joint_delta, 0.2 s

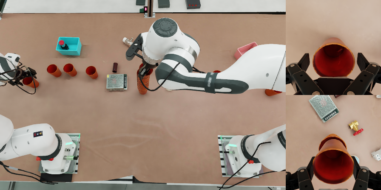R joints 34 10 26 -106 -7 125 4, 344 29 315, 11 17 -98, 85 -53 0, 68. L joints 17 11 15 -145 -7 157 4, 395 777 60, 3 2 -100, 54 -84 0, 88. Camera -39 29 1061, 32 2 -95, 1 -100 -1

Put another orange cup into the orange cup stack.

R514558497572483445510460 L500500500500500500500501
